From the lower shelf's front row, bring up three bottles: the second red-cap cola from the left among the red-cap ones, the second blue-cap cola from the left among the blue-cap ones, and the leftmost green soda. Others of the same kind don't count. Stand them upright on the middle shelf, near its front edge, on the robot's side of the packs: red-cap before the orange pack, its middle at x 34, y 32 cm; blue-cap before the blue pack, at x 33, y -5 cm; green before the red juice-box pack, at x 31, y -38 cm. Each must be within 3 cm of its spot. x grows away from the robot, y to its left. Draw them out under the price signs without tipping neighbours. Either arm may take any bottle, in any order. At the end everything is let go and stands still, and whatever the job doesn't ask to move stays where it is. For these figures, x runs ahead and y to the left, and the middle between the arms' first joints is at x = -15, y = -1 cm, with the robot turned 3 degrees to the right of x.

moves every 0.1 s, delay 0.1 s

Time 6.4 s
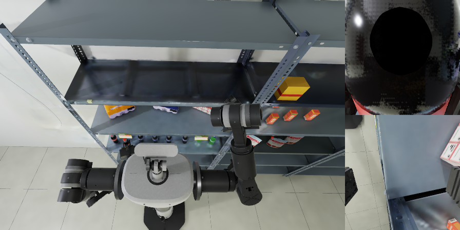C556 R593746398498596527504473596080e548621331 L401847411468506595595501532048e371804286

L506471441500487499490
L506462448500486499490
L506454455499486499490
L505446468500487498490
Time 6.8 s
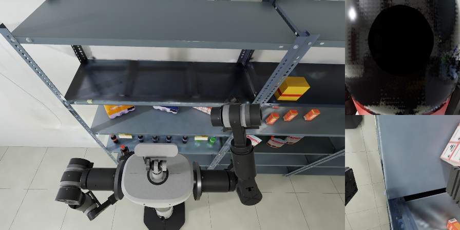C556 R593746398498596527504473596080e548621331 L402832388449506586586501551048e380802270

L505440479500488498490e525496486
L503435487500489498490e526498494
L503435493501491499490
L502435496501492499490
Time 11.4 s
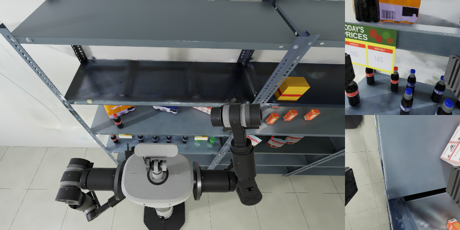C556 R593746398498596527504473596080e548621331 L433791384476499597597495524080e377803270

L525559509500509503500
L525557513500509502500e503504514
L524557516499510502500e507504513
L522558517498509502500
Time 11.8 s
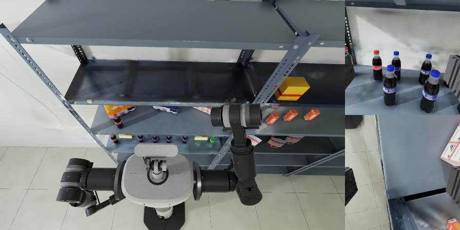C556 R593746398498596527504473596080e548621331 L444816388491498600600498508080e375804277

L523556518498508502500
L525556519497508501500
L526556520497509501500e522504520
L521548518497508502500e523502514
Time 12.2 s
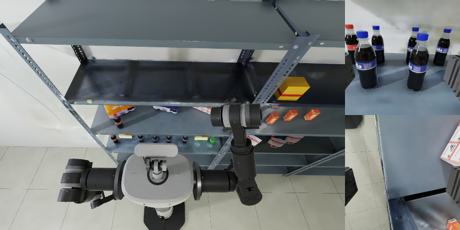C556 R593746398498596527504473596080e548621331 L454841395505502600600499495080e379806287

L516542515496506501500
L513528511497505501500
L508516508498503501500
L504507504e510500497
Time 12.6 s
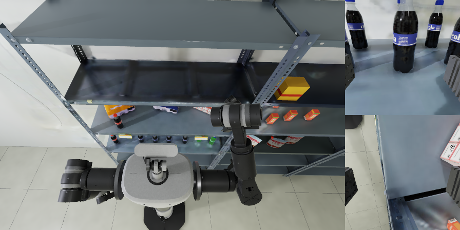C556 R593746398498596527504473596080e548621331 L461857400514507599599500486080e386807293

Le507500493
L498501499
hold
hold
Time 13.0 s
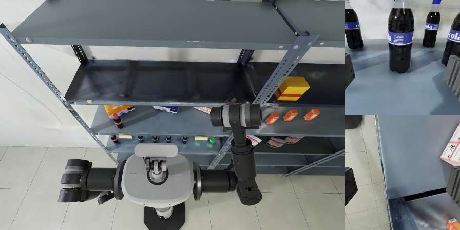C556 R593746398498596527504473596080e548621331 L462857401515507599599500485080e388807293

hold
L501501511
L502501521
L504500536
L505500546e521498529
L505497549e523497530
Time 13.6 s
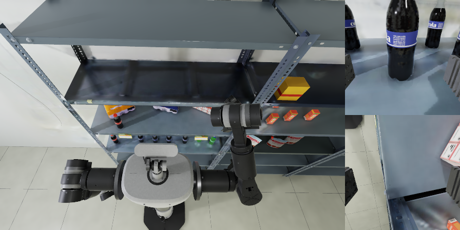C556 R593746398498596527504473596080e548621331 L463859411515508599599500485080e392807299

L504499545
L505498536
L505497529
L503498518501499500488
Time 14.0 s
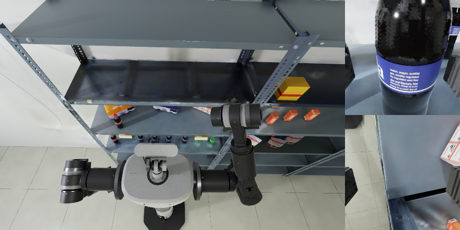C556 R593746398498596527504473596080e548621331 L465859428515507599599500485080e399805310

L502497511501499500488
L502499505500500500460
L500499502500500500463
L500500500500500500480
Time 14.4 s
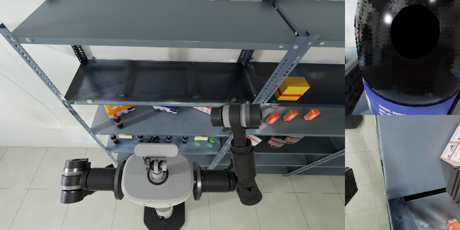C556 R593746398498596527504473596080e548621331 L466858431514507599599500486050e401804314

L500500500500500500485
L501500500500500500485
L500500500500500500485
L500494500
L500488500
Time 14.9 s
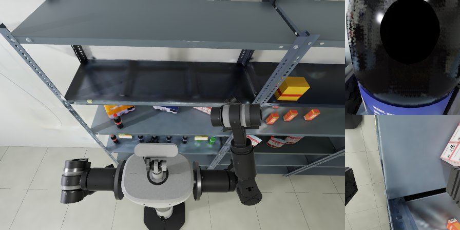C556 R593746398498596527504473596080e548621331 L466858431514507599599500486047e401804314

L499491500
L499499500
hold
hold
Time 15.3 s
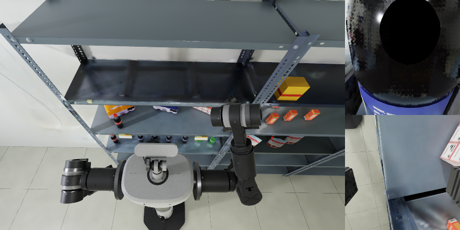C556 R593746398498596527504473596080e548621331 L466856431514507599599500486047e400805312

hold
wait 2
L503498494500502500490
L506497488500504500490
L512495479500507500490
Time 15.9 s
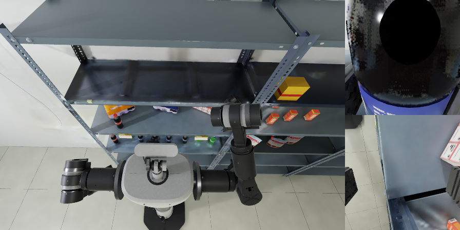C556 R593746398498596527504473596080e548621331 L467855430516507598599499484047e399805311

L513496472500508500490
L516492466500510500490
L518490462500512500490
L519486455500514500490
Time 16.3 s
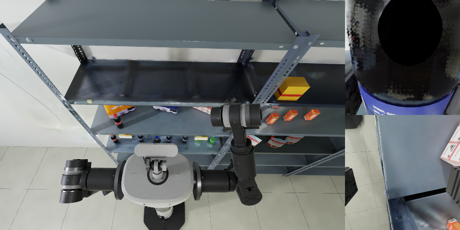C556 R593746398498596527504473596080e548621331 L474851418530507595596499470047e390806304

L521483449500516501490e469500471
L523475446500517500490e469498470
L522470446500516500490
L523461452500516500490
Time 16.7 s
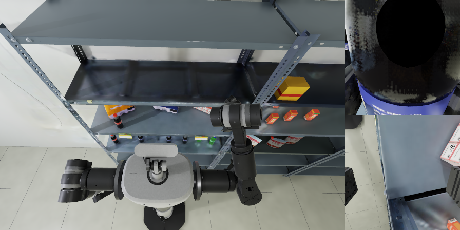C556 R593746398498596527504473596080e548621331 L485842396552507585585499448047e377806294

L522455459500516500490
L521447469500516500490
L519441478500516500490
L516437486500515500490
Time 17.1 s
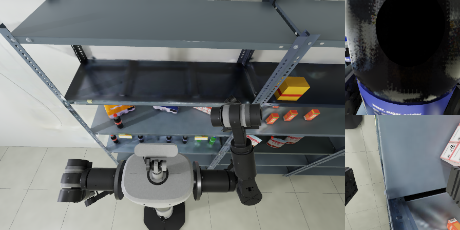C556 R593746398498596527504473596080e548621331 L495822380572508569569500428047e368805289

L515435491500514500490
L512432497501513499490
L510431500501512498490
L507430504501510499490e540504502
